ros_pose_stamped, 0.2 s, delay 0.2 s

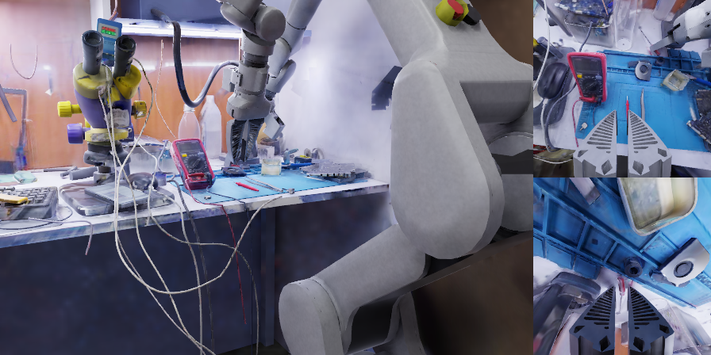R 700 -48 19, 39 29 -87, -59 81 0, 26. L 427 50 88, 34 1 -94, 16 -99 4, 23. Camera -643 540 288, 86 -46 -21, -47 -88 1
right_pose: {position: {x: 0.7005, y: -0.0478, z: 0.0186}, orientation: {x: -0.302, y: 0.919, z: 0.078, w: 0.239}}
right_gripper: {position: 0.0261}
left_pose: {position: {x: 0.4272, y: 0.0502, z: 0.0881}, orientation: {x: 0.982, y: 0.082, z: 0.172, w: 0.008}}
left_gripper: {position: 0.0229}

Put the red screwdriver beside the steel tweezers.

right_pose: {position: {x: 0.7011, y: -0.0485, z: 0.0186}, orientation: {x: -0.301, y: 0.920, z: 0.078, w: 0.240}}
right_gripper: {position: 0.0054}
left_pose: {position: {x: 0.4653, y: 0.1270, z: 0.1186}, orientation: {x: 0.944, y: 0.061, z: 0.323, w: -0.017}}
left_gripper: {position: 0.1000}
